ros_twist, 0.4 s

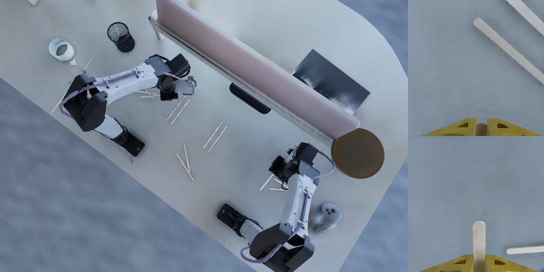R 269 -301 54, -1 0 -100, -8 -100 0, 5. L 274 239 58, 1 -1 -100, -76 -66 0, 5. Camera 124 -43 964, 9 7 -99, 58 -81 -1

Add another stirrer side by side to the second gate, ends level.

right_twist: {linear: {x: 0.009, y: 0.135, z: 0.008}, angular: {x: -0.01, y: 0.00, z: 0.06}}
right_gripper: {position: 0.000}
left_twist: {linear: {x: 0.022, y: -0.059, z: -0.001}, angular: {x: 0.01, y: 0.01, z: 0.49}}
left_gripper: {position: 0.000}
